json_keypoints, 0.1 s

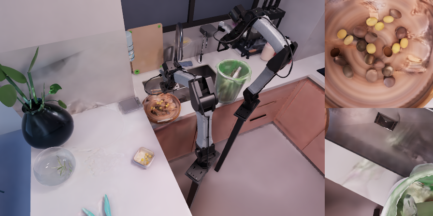R 274 -290 317, 47 1 -88, 0 -100 0, 98. L 421 46 111, 44 -21 -87, -42 -91 1, 33. Camera -139 727 969, 43 -49 -76, -75 -66 0
{"right": {"points": [217.8, -291.0, 423.2, 274.3, -231.2, 317.7, 274.7, -349.4, 317.2]}, "left": {"points": [368.8, 71.8, 216.1, 410.1, 22.1, 111.5, 432.5, 70.0, 111.0]}}

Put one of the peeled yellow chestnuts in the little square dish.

{"right": {"points": [217.7, -290.9, 423.2, 274.2, -231.2, 317.7, 274.6, -349.4, 317.2]}, "left": {"points": [372.2, 67.5, 218.1, 414.5, 17.8, 114.1, 437.1, 65.1, 113.9]}}
